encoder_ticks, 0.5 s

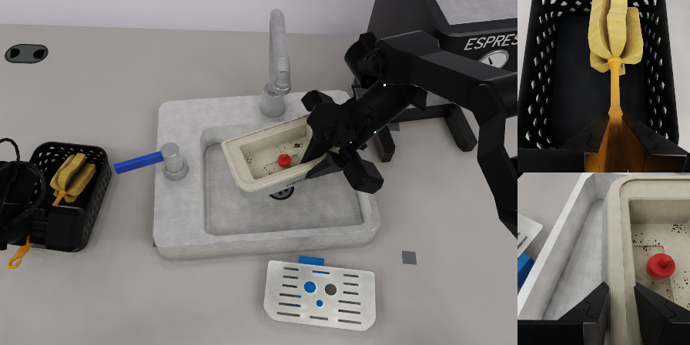R joints 18 139 107 -65 -43 -96, 376 -73 103, -29 62 -73, 92 39 -3, 21. L joints 8 79 25 -4 10 13, 283 348 76, 50 -6 -86, -11 -99 0, 12. Camera -4 -6 710, 52 2 -85, 4 -100 0
2252,3629,3260,1312,1555,959,21,2145,2943,2334,2003,2165,2192,12

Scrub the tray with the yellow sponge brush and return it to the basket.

2248,3633,3270,1302,1553,961,0,2144,2972,2320,2047,2162,2178,0
